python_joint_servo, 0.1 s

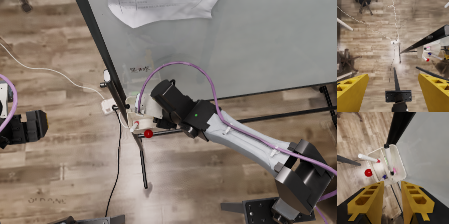R joints 46 105 77 -27 1 -30, 333 22 1055, 41 39 -82, 90 -32 30, 29. L joints 12 78 98 -84 7 11, 277 348 1244, 45 -2 -89, -2 -100 2, 93. Camera 61 23 1914, 29 -3 -96, -11 -99 0
right.servo_j([0.794, 1.841, 1.351, -0.477, 0.018, -0.522])
right.gripper.move(0.029)
left.servo_j([0.209, 1.369, 1.717, -1.472, 0.116, 0.196])
left.gripper.move(0.093)

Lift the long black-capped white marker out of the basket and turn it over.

right.servo_j([0.824, 1.948, 1.448, -0.412, -0.021, -0.610])
right.gripper.move(0.028)
